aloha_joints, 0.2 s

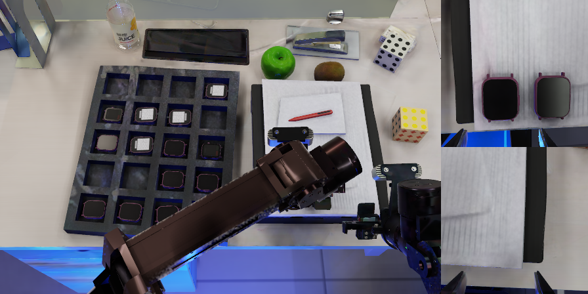R joints 6 55 39 -37 2 4, 262 -280 123, 56 3 -83, 3 -100 -2, 49. L joints -60 137 142 -80 -17 -57, 294 -117 142, 34 -5 -94, -3 -100 4, 49. Camera 1 0 914, 45 0 -90, 0 -100 -1
[-1.052, 2.398, 2.479, -1.400, -0.291, -0.995, 0.56, 0.098, 0.961, 0.676, -0.644, 0.029, 0.077, 0.56]

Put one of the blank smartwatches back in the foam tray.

[-1.054, 2.386, 2.484, -1.407, -0.287, -0.998, 0.56, 0.098, 0.960, 0.676, -0.644, 0.029, 0.077, 0.56]
